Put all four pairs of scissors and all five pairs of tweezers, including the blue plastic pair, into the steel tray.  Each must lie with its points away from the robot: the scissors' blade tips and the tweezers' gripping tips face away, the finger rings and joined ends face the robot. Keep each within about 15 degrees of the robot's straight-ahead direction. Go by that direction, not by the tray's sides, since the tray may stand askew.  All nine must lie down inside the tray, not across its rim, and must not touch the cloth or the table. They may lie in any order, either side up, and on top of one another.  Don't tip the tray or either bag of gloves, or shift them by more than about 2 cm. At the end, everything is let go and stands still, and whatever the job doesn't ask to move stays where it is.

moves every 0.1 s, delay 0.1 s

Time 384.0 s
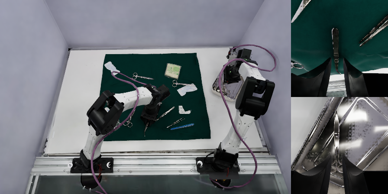C560 R620730412500590544600499502021 L503735348500600501594501466024

R497524490494500502500 L499509498
R497524489494500502500 L499509498
R497517489494500502500 L499503498
R497510489494500502500 L499498498
R497491489494500502500 L498483498
R497472489494500502500 L497469499
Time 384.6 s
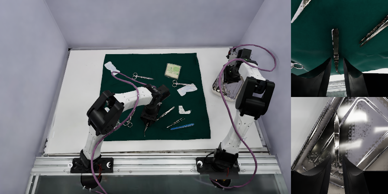C560 R619730412500590544600499502021 L503735347499600500594501466024

R489459486495495501500 L488458501501498500500
R479454481495489501500 L479451504503496498500
R457465465494475501506 L460456504504494498506
R440473457494463501506 L445465506505493499506
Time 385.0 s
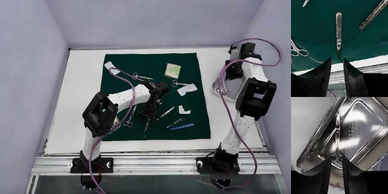C560 R618718411498590543600499507022 L501724347501600502595500467024

R426488451495453501510 L432479505504492501508
R420504445494448501506 L429488503504494502500
R421519444493446500509 L432490504505495501506
R423526446493446500506 L434489506506496501500
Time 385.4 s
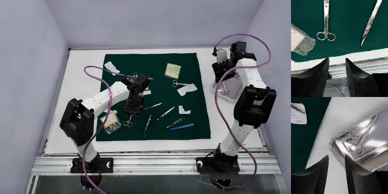C560 R597710401481590539588497548032 L481715349502600507598500479033

R424525447494445500509 L436486508507496500505
R425521447495445500506 L436485508507497500500
R426515446496445500507 L436486506506497501500
R427511444496445500500 L436487504505498501500
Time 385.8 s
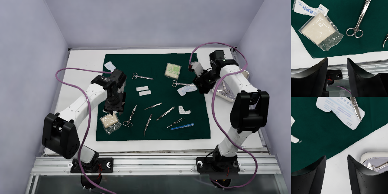C560 R569715387464591520543498590042 L458708352502598518600499491038

R428510443495445500500 L436488504504499502500
R430511441494445499500 L437489503504499501500
R432512439493445498500 L440493503503500500500
R434512440493446497500 L443495504504501499500
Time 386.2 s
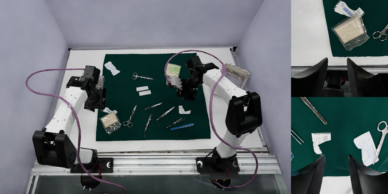C560 R547715376459591503495495600044 L438703353498597524600502501038

R435513443492446496500 L458498504503503499500
R436515446492447496500 L471499505503505498500
R438520446492447494500 L488500507503506498500
R441522445492447493500 L498500508503506498500
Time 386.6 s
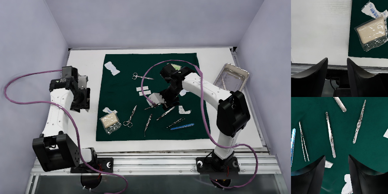C560 R522715363464592483442493581044 L423702352495597525600503506038

R449524449492452493500 L501500509503505498500
R459527454492457492500 L502500509503504498500
R482528465492470491500 L502500509503504498500
R498527475493481491500 L502500509503503498500
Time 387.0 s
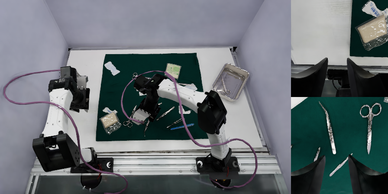C560 R500718350477592469410492544044 L423702352496597525600503503038

R511522484493491491500 L502500509503503498500
R515517489494496491500 L502500509503503498500
R515516490494498491500 L502500509503503498500
R515516490494499491500 L502500509503503498500
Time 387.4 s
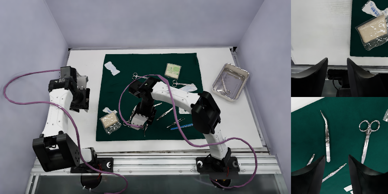C560 R497720348481592466406493533044 L423702352496597525600503503038

R516516490494499491500 L502500509503503498500
R516516491494500491500 L502500509503503498500
R516516490494500490500 L502500508503502498500
R516516490493500490500 L501500507502502498500
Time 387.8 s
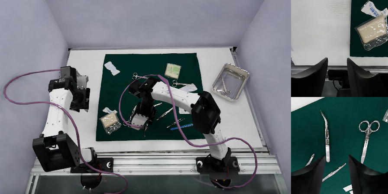C560 R497720348481592466406492533044 L423702353497597526600503502038

R516516490493500490500 L501500507502501498500
R516516491494500490500 L501500507
R515516490494500491500 L501500507
R515516490494500491500 L500500507
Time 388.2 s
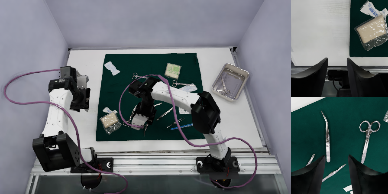C560 R497720347481592466406493532044 L423702353498596526600502502038

R515516491494500491500 L500500507
R515516491494500491500 L500500507
R515516491494500491500 L501500506
R515516491494500491500 L501500507
R515516490494500491500 L500500506
R514515491494500491500 L500500506
R512511492495500493500 L500500505
R510507494497500495500 L500500505
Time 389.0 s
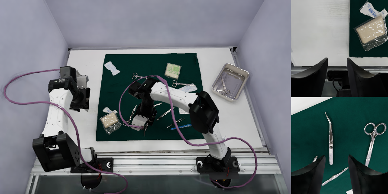C560 R499723346485592463405497532044 L423702353498596527600502502038

R508505495497500496500 L500500505
R508505495498500496500 L500500505
R508505495498500496500 L500500505
R508505495498500496500 L500500505
R508505496498500496500 L500500504
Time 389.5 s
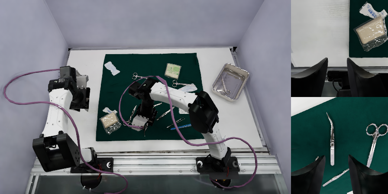C560 R499723346485592463405498532044 L423702353499596527600501501038

R508505496498500496500 L500500503
R507505496498500496500 L500501503
R507505496498500496500 L500501502
R507505496498500497500 L500501502
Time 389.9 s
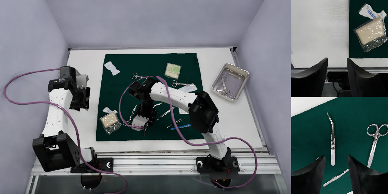C560 R499723346486592463405499532044 L424702354499596528600501501038

R506505497498500497500
R506505497498500497500
R506505496498500497500
R506505496498500497500
R506505496498500497500
R506505496498500497500
R506505496498500497500
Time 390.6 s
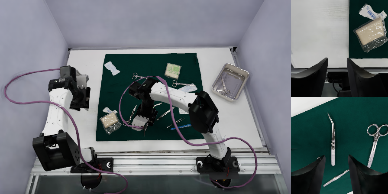C560 R500723346486592462405499532044 L424702354499596528600501501038

R506505496498500497500
R505505497498500497500
R504504498
R502503499
hold
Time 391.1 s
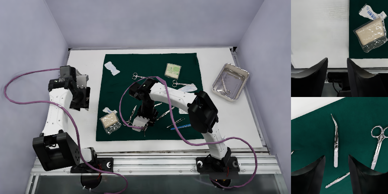C560 R501724345488591461405502532044 L423702354499596528600501501038

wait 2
R501506502500502500500
R501512504
R501521505501504500500
R499527509502505501500
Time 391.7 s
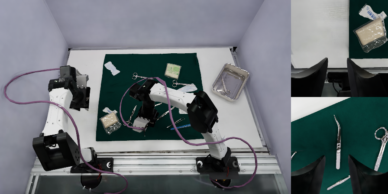C560 R502726344490591460405504532044 L423702354499596528600501501038

R497529510502505502500
R495527511502505502500
R494525511503504503500
R493523509503503503500
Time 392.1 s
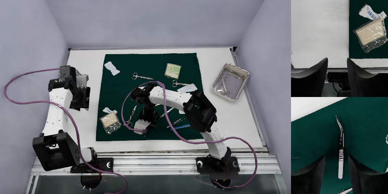C560 R503734344491591459406505533044 L423702354499596528600501501038

R494520508503503503500
R495523508502503502500
R495516508502503502500
R495509507502503501500
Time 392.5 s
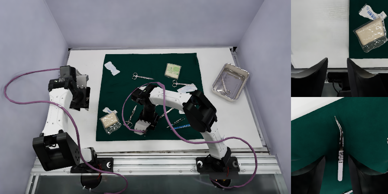C560 R503735344490591460406504533044 L423702354499596528600501501038

R495509507502503501460
R495509508502503501460
R497509507501503500468
R501509504500503499490
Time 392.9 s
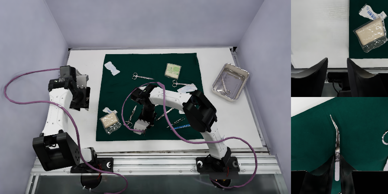C560 R501735345487591461406501534011 L423702354499596528600501501038

R501509504500503499490
R501509504500503499490
R501501504500503499490
R501493504500503499490
R504476506500505499490
R508458508500507499490
R524449518501518499490
R538444527502527501490
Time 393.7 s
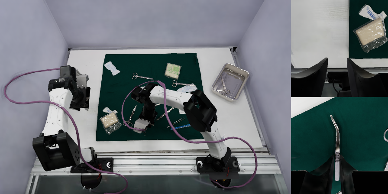C560 R504732347488591460407504538011 L423702354499596528600501501038

R558447536503539501490
R570452541503546502490
R574464542503550502490
R572476543503551502490
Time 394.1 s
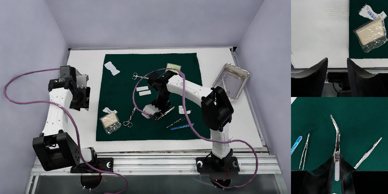C560 R522722357477592467426506567011 L423702354499596528600501501038

R568484545504551503490
R567486547505551503490
R567486550507551504490
R567484551508551503490
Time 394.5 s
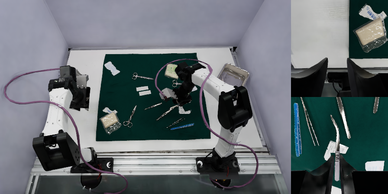C560 R550721371465592483477509597011 L423702354499596528600501501038

R568481552508551503490
R568477552508551502490
R570473554508551501490
R571469559509551500490
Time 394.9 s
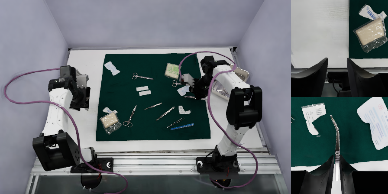C560 R571720381462593500522509597011 L423702354499596528600501501038

R573474560508551499490
R575482558506552499490
R577488556505553498490
R578490556505553498490
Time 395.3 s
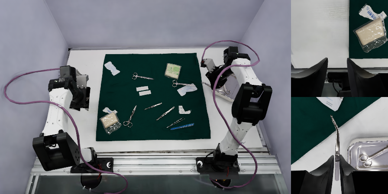C560 R594716395469593520566506575011 L423702354499596528600501501038

R580492557506553497490
R581493556506554497490
R572500550506548497490
R562505542506542497490
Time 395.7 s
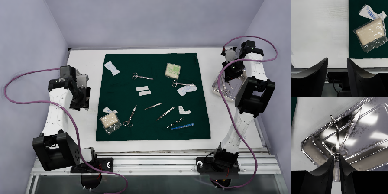C560 R618719410485594531594504533011 L423702354499596528600501501038

R539513527505529497490
R523517521506519497490
R513511518508511496490
R509507517508507496490
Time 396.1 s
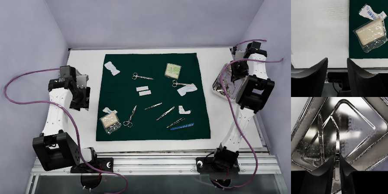C560 R629728414494595532600504506011 L423702354499596528600501501038

R509499517508505496490
R509492518509503496490
R508490517508502496490
R507490515507502496490
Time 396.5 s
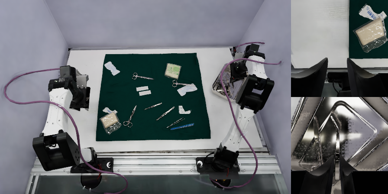C560 R629731415496594533600503503011 L423702354499596528600501501038

R506490513507502497490
R506490513507502497490
R506490513507502497490
R506489513507502497490
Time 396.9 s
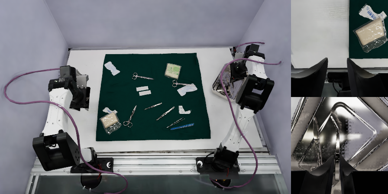C560 R629731415496594533600503503011 L423702354499596528600501501038

R506489513507502497490
R506489512506502497490
R505490508505501497490
R504491506503501498490
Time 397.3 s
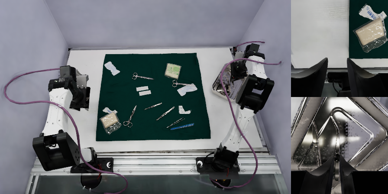C560 R630731417497593536600502502011 L423702354499596528600501501038

R503491505503501498490
R503491505503501498490
R503491505503501498490
R503491505503501498490
R503491505503501498490
R503491505503500498490
R502491505503500498490
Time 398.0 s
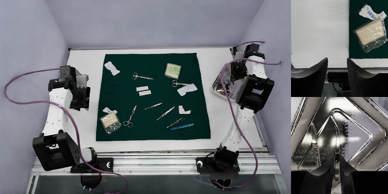C560 R630731418498593536600502502011 L423702354499596528600501501038

R502491504
R501491504
R501491503
R501492503
R501492503
R501492503
R500492503
R500492503
R500492503
R500492502
R500492502
R500492502
R500492502
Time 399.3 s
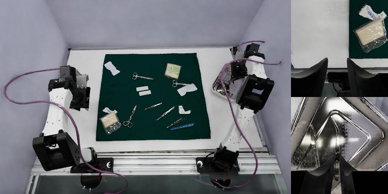C560 R631731418499593537600501502011 L423702354499596528600501501038

R500492502
R500497502
R500502503
R500508503
R500512503502500500490
R500511503
R500509503
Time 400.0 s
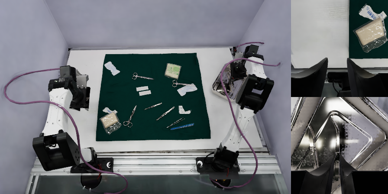C560 R631734418499593537600501501011 L423702354499596528600501501038

R500504504502500500514
R500503503502499500513
R499501502502499500512
hold
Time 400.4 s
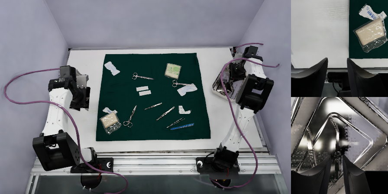C560 R631735419499592539600500501023 L423702354499596528600501501038

hold
R499498501
R499498501
R499490501
R499482501
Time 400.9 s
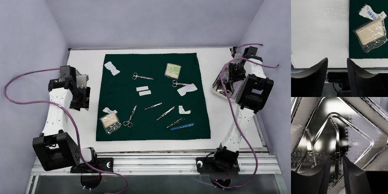C560 R631736419499592539600500501023 L423702354499596528600501501038

R499463501501500500500
R498443501
R485430501500510500500
R470429497499519501500
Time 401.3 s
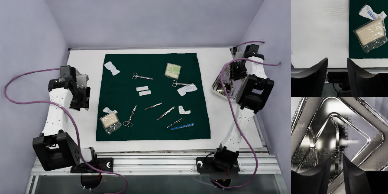C560 R632729420500592540600500501023 L423702354499596528600501501038

R444449487495536503508
R421463484494548504508
R410476483494559504511
R410487481494567505506
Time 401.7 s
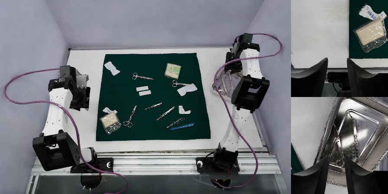C560 R615716420509593537596502474031 L423702354499596528600501501038

R418498479494572505506
R423503478495575504500
R427509482497576503500
R425523483496576503500
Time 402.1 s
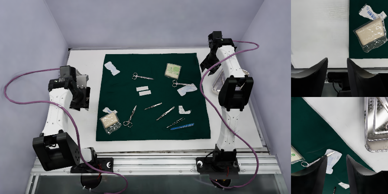C560 R582712417520595525561507421037 L423702354499596528600501501038

R429535481494571503500
R433539480493567502500
R456533482494552499500
R479524484495538497500
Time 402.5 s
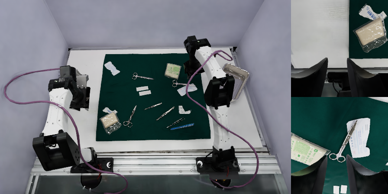C560 R557722415523597510510508401037 L423702354499596528600501501038

R500513486495524496500
R511506490496515496500
R511505490495509496500
R511505490494505496500
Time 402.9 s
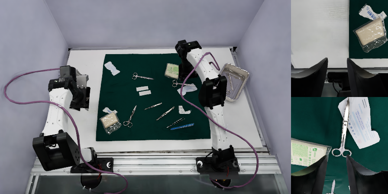C560 R554724414524597506492508401037 L423702354499596528600501501038

R511506489494503496500
R511505489494502496500
R510506490494502496500
R510506490494502496500
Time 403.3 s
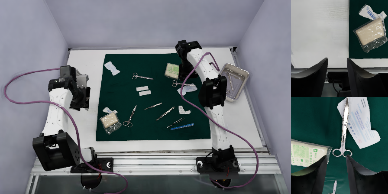C560 R554724414524597506490509401037 L423702354499596528600501501038

R510505490494502496500
R510505490494501496500
R510505489494501496500
R510505489494501496500
R510505489494501496500
R513511488492502495500
R515517487491504494500
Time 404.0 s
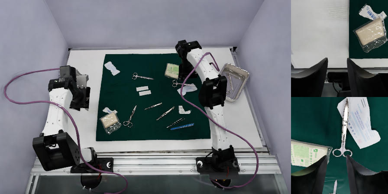C560 R554724414524597506490508401037 L423702354499596528600501501038

R518526486489505493509
R519535486488506493509
R516538487489504493506
R514538487491503494500
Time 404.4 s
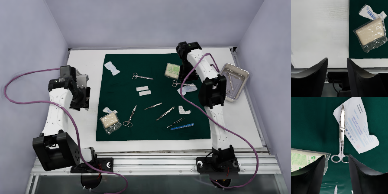C560 R557729412526596499485503401045 L423702354499596528600501501038

R510534491494502495500
R508531496497501496500
R507523500499501496500
R507525500499501496500
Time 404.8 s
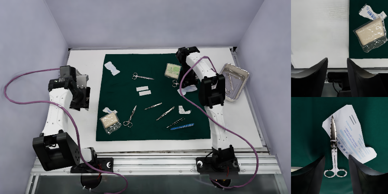C560 R558735410528596495485499401045 L423702354499596528600501501038

R507518500498501496500
R507511499498501496500
R507511499498501496460
R507512500498501496460
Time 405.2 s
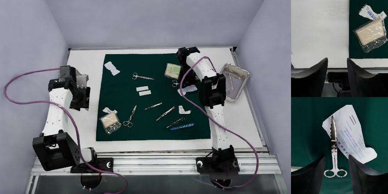C560 R558735409527596494485499401040 L423702354499596528600501501038

R507512502499500496466
R508512502499500495491
R508512500498500495491
R508512499497500495491
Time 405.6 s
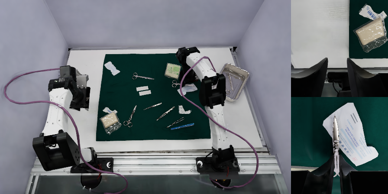C560 R558735410527596496485500401009 L423702354499596528600501501038

R508504498497500495491
R508497498497500495491
R510479498500499496491
R513462495502497497491
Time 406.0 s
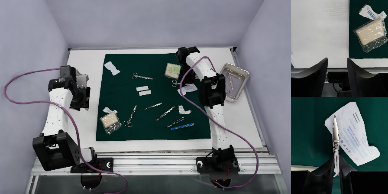C560 R557735411527596497485501401009 L423702354499596528600501501038

R525451494500486496491
R537439495499476495491
R552436496498463494491
R562440496498453494491
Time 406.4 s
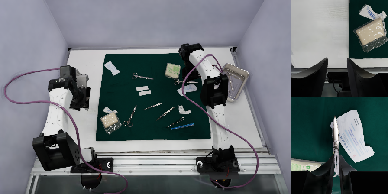C560 R562728412527596499495501400009 L423702354499596528600501501038

R566453492498446493491
R566464493499441493491
R563477497501439494491
R559484505503437495491
